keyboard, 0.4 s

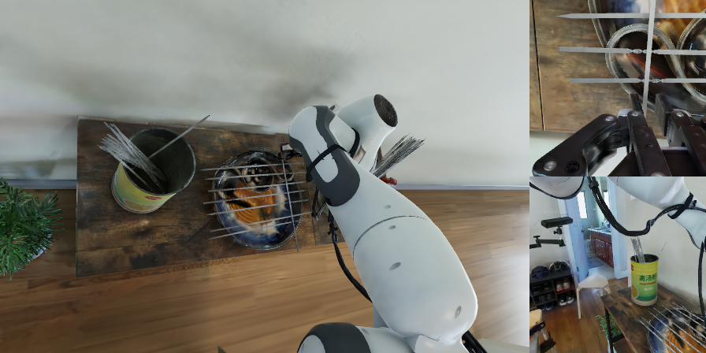R 457 693 290, -1 100 3, -98 0 -20, 19. Camera 769, 47 84 27, 87 -49 0

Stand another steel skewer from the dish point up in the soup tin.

> f5 s1 x1
